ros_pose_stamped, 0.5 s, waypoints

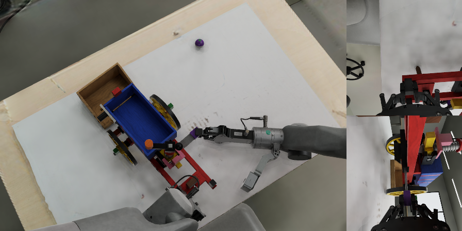R 387 -136 57, 59 81 0, 1 0 100, 12. L 246 -19 92, 4 -27 -96, 99 17 -1, 14. Camera 189 64 1038, 27 -16 -95, -51 -86 0
right_pose: {position: {x: 0.3870, y: -0.1364, z: 0.0574}, orientation: {x: 0.221, y: 0.673, z: 0.672, w: 0.215}}
right_gripper: {position: 0.0118}
left_pose: {position: {x: 0.2462, y: -0.0190, z: 0.0924}, orientation: {x: 0.638, y: 0.758, z: -0.091, w: 0.100}}
left_gripper: {position: 0.0140}

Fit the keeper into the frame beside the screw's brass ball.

right_pose: {position: {x: 0.3846, y: -0.1245, z: 0.0574}, orientation: {x: 0.222, y: 0.673, z: 0.673, w: 0.214}}
right_gripper: {position: 0.0000}
left_pose: {position: {x: 0.2457, y: -0.0181, z: 0.0918}, orientation: {x: 0.636, y: 0.760, z: -0.088, w: 0.101}}
left_gripper: {position: 0.0000}
